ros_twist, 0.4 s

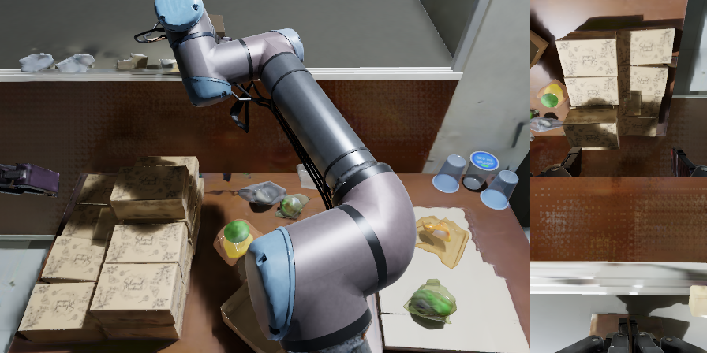R 859 152 362, 73 0 -68, 0 100 0, 4. L 374 360 425, 50 -2 -87, 2 100 -1, 88. Camera -1 3 862, 68 2 -74, 1 -100 -1

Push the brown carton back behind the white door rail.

right_twist: {linear: {x: -0.016, y: -0.001, z: 0.019}, angular: {x: 0.00, y: 0.00, z: 0.00}}
right_gripper: {position: 0.044}
left_twist: {linear: {x: 0.000, y: 0.000, z: 0.000}, angular: {x: 0.00, y: 0.00, z: 0.00}}
left_gripper: {position: 0.088}
